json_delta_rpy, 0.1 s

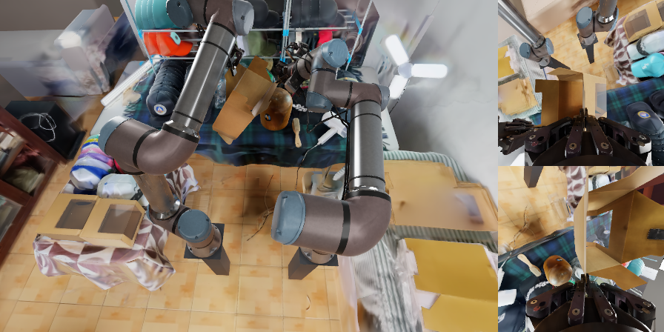R 516 -55 445, 53 44 -72, 26 72 64, 3. L 485 123 507, -5 -19 -98, 34 92 -19, 3. Camera -280 6 1073, 53 5 -85, 5 -100 -3

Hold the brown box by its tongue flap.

{"right": {"position": {"x": -0.9, "y": 0.4, "z": -0.3}, "grip": 0.00}, "left": {"position": {"x": 1.0, "y": -0.2, "z": 0.2}, "rotation": {"roll": -0.3, "pitch": 0.2, "yaw": 0.0}, "grip": 0.00}}
